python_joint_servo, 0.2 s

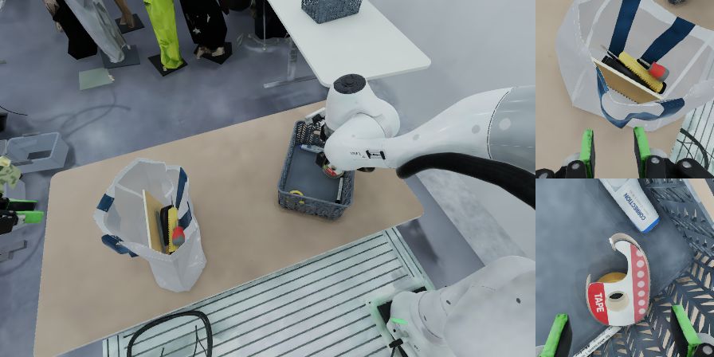R joints 17 1 -8 -132 -14 133 2, 519 -358 71, 8 -14 -99, 29 -94 16, 75. L joints -47 -39 47 -125 -7 111 53, 467 381 339, 17 -57 -81, -85 -51 17, 33. Camera 133 20 774, 48 -17 -86, -35 -94 -1
right.servo_j([0.298, 0.023, -0.134, -2.298, -0.237, 2.329, 0.038])
right.gripper.move(0.075)
left.servo_j([-0.815, -0.681, 0.822, -2.190, -0.126, 1.940, 0.930])
left.gripper.move(0.033)

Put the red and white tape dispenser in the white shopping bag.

right.servo_j([0.294, 0.065, -0.138, -2.314, -0.246, 2.391, 0.049])
right.gripper.move(0.076)
